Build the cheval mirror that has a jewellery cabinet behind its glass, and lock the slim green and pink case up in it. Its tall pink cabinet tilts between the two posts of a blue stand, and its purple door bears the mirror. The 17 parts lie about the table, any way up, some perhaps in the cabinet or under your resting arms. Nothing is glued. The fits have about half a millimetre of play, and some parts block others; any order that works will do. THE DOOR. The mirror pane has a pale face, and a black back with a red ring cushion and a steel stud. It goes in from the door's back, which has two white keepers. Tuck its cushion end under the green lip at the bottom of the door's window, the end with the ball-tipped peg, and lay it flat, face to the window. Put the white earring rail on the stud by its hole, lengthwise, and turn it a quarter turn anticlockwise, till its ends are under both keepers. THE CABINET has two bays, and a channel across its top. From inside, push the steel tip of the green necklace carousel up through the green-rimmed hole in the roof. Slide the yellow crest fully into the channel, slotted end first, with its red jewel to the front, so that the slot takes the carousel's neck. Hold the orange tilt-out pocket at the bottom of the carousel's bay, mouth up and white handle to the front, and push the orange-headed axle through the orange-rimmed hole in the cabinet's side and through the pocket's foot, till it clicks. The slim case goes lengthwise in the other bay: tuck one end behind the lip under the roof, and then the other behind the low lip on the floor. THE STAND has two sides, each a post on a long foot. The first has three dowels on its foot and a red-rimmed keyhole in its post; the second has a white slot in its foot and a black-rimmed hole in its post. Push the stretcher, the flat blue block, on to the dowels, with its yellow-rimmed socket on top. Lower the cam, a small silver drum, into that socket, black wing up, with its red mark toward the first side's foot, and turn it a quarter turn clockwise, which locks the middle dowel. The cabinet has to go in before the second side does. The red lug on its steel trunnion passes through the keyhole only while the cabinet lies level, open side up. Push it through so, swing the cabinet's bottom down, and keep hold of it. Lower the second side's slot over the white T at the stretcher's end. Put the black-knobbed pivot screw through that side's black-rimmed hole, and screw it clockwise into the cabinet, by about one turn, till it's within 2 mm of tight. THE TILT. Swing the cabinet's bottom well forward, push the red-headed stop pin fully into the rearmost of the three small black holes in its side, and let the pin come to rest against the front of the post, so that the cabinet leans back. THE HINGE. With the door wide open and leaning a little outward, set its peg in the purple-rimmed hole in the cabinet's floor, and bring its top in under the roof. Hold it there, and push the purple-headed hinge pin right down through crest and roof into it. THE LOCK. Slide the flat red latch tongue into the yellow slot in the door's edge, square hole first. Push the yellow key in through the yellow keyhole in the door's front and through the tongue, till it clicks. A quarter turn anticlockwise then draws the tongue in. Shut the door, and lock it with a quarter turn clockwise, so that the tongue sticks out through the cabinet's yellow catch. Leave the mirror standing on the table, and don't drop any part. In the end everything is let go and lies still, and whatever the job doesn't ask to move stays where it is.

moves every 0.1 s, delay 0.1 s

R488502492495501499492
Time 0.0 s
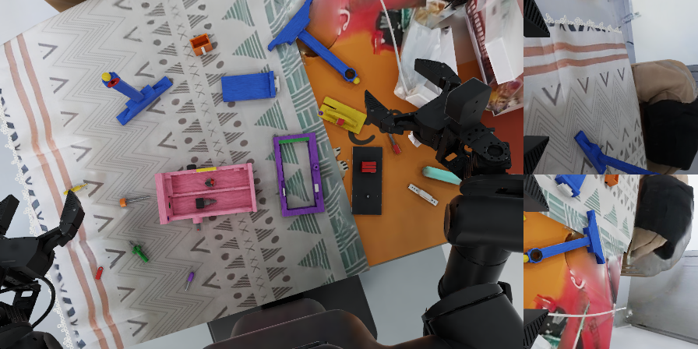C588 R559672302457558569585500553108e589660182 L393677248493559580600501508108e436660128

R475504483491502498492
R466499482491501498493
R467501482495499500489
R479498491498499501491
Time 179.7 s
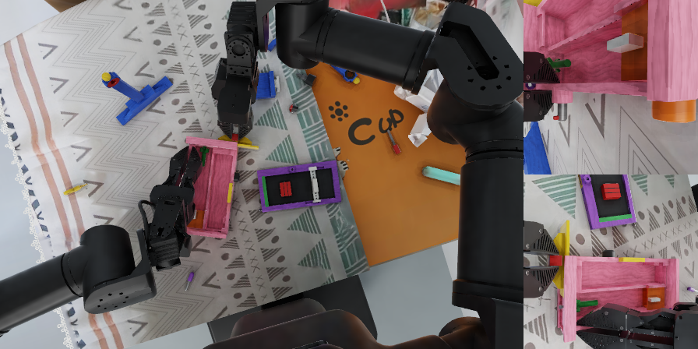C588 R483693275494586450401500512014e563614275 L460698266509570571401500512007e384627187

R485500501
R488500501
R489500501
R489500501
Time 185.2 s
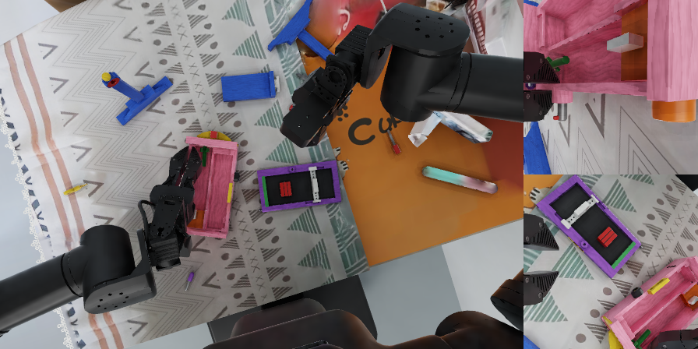C588 R523686271485593467425511565026e610599259 L460698266509570571401500512007e384627187

R535502492502511497500
R535502492503512496500
R534502491503512496500
R534502491502511497500
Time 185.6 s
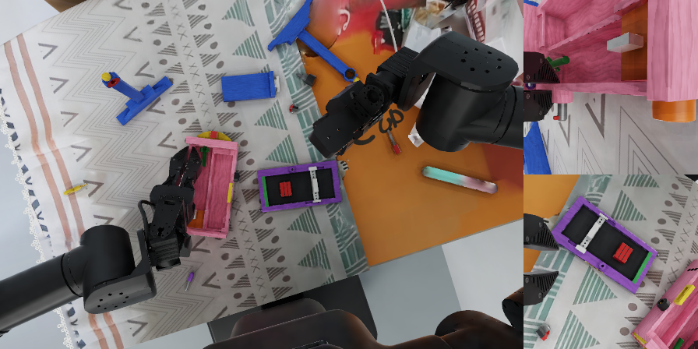C588 R537687267485595473438512577026e622597247 L460698266509570571401500512007e384627187

R536502492502512497500
R535502492503512496500
R535502491503512496500
R535503490502512497500
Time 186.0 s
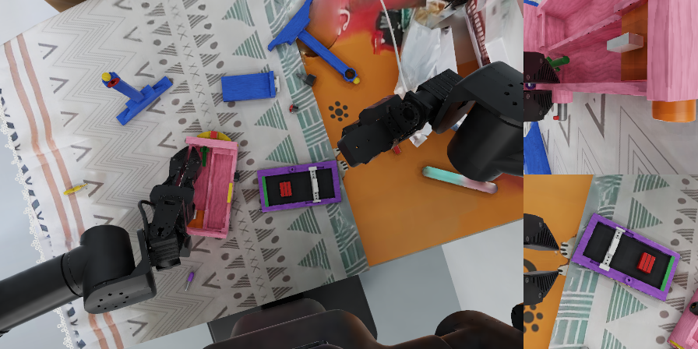C588 R551687264485597479452511587026e630596233 L460698266509570571401500512007e384627187

R535503491502512497500
R535503491502512496505
R535502490502512496505e509486465
R535503490502512497500e507483465
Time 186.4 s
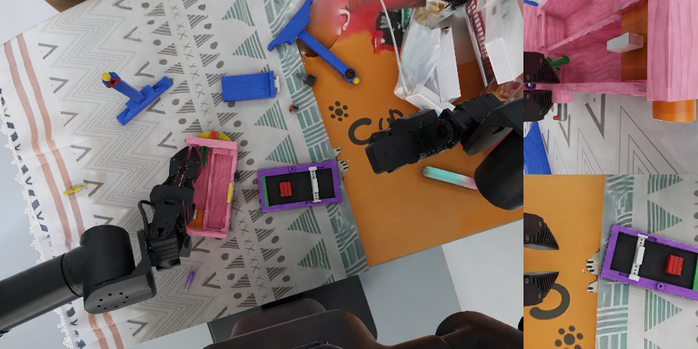C588 R565688261487598485468510594029e635594218 L460698266509570571401500512007e384627187

R537503490502512496500
R537502490502512496500
R535502491502512496500
R535503491502512496500
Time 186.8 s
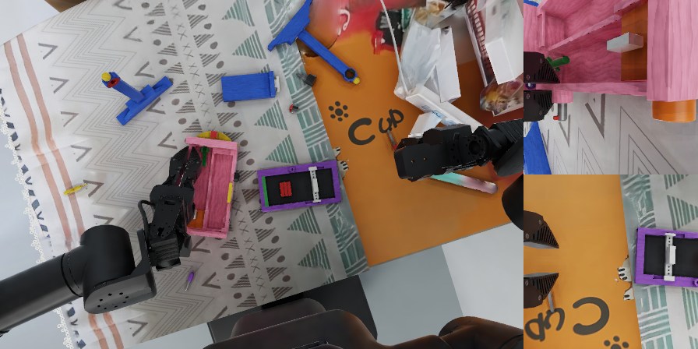C588 R579689258490599490485508598031e637588204 L460698266509570571401500512007e384627187

R536503491502512496500
R536502490502512496500
R536502490502512496500e495483473
R536502491502512496500e494483475
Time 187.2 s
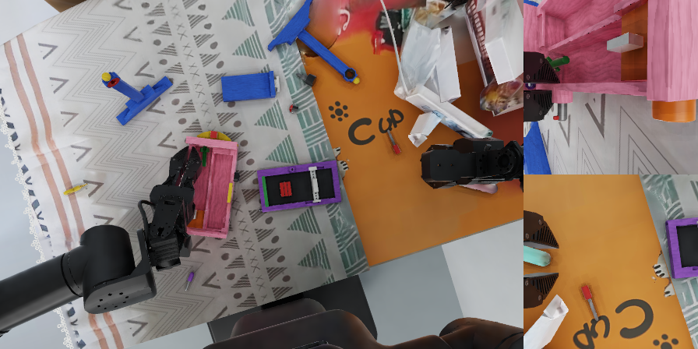C588 R593690254493600495502505600031e636584192 L460698266509570571401500512007e384627187

R535502491502511496500
R522501494502508498500
R517502495501506498505
R517501496501506498505
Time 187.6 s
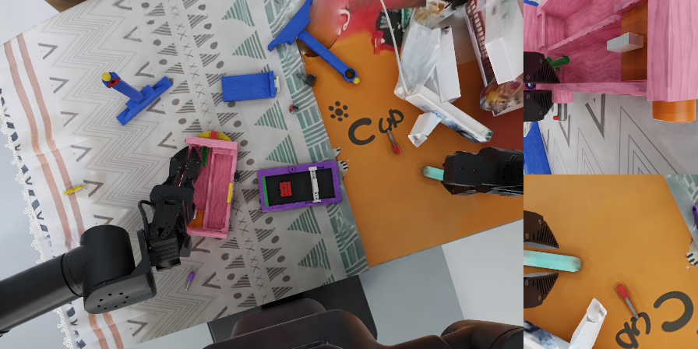C588 R603691252497600498514503599032e634580184 L460698266509570571401500512007e384627187

R518501496501506498500
R515501496501505499500
R512501497500504499500
R510501497500504499500e498494498
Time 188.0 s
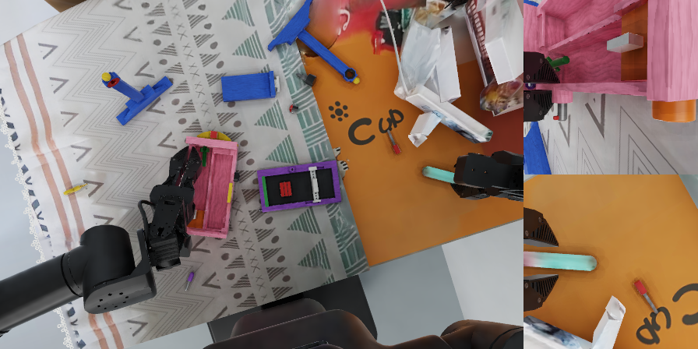C588 R609691250499600499520501598035e633579181 L460698266509570571401500512007e384627187

R508501498501503499500e498494498
R509500498501502499500
R508500498500502499500
R509500498500503499500
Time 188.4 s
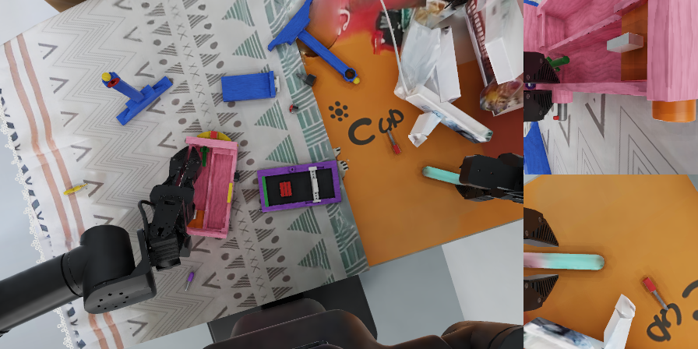C588 R611691250499600500523500597035e632578180 L460698266509570571401500512007e384627187

R506500499
R504500499
hold
hold
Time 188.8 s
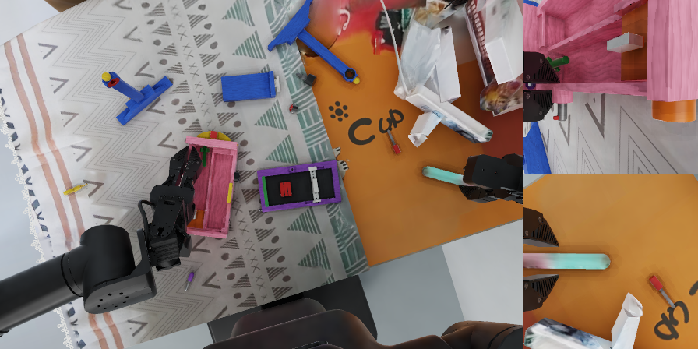C588 R613691249500600500525500597035e633578181 L460698266509570571401500512007e384627187

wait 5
R500514500
R499528500
R498529498
R498523499
R499518500
